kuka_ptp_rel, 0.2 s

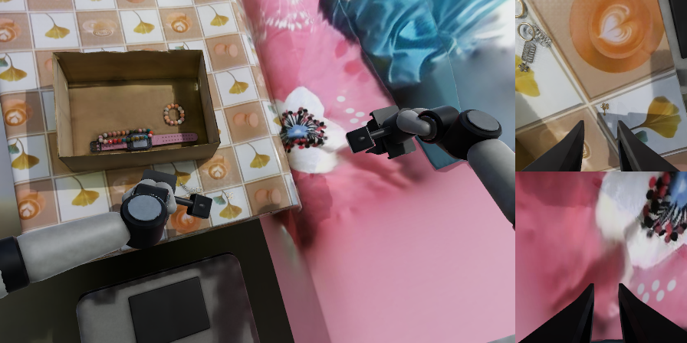R joints -58 89 -65 -90 -3 -14 -64, 349 -483 175, 0 1 -100, 100 7 0, 21. L joints -54 24 -86 -107 -18 53 -60, 343 -16 35, 1 -1 -100, -91 42 -1, 27. Camera 213 5 798, 19 -32 -93, -26 -93 27

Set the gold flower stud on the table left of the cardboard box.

R: GRIP(20.7)
L: GRIP(26.3)
